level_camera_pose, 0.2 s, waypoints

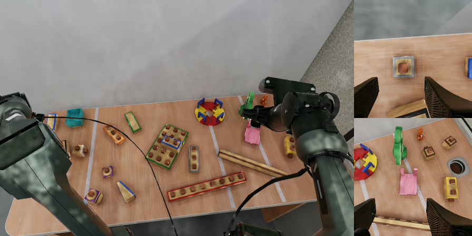R 252 457 329, 13 85 51, 97 0 -25, 60. L -459 603 323, -23 97 -3, -6 2 100, 55. Camera 657, 0 80 60, 100 0 0
R563614332513585551597500475060 L385651331477597497494502600055

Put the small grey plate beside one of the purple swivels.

L384652332475597498494500600054
